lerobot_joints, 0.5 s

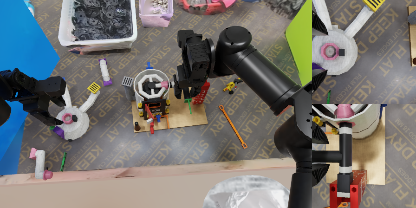R joints -95 -21 94 -56 -179 64 -84, 519 -102 153, -1 1 -100, 13 -99 -1, 35. L joints -106 69 -111 -99 24 26 -70, 463 335 109, 0 -26 -97, -100 -3 1, 61. Camera 146 3 873, 42 0 -91, 0 -100 0
{"right_j1.pos": -94.9, "right_j2.pos": -21.1, "right_j3.pos": 93.7, "right_j4.pos": -55.5, "right_j5.pos": -179.2, "right_j6.pos": 63.7, "right_j7.pos": -83.7, "right_grip.pos": 37, "left_j1.pos": -105.8, "left_j2.pos": 69.0, "left_j3.pos": -111.2, "left_j4.pos": -99.3, "left_j5.pos": 24.5, "left_j6.pos": 26.5, "left_j7.pos": -69.8, "left_grip.pos": 64}

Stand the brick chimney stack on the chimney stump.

{"right_j1.pos": -92.3, "right_j2.pos": -21.8, "right_j3.pos": 87.1, "right_j4.pos": -56.8, "right_j5.pos": -179.3, "right_j6.pos": 63.3, "right_j7.pos": -90.3, "right_grip.pos": 39, "left_j1.pos": -105.8, "left_j2.pos": 69.0, "left_j3.pos": -111.2, "left_j4.pos": -99.3, "left_j5.pos": 24.5, "left_j6.pos": 26.5, "left_j7.pos": -69.8, "left_grip.pos": 65}
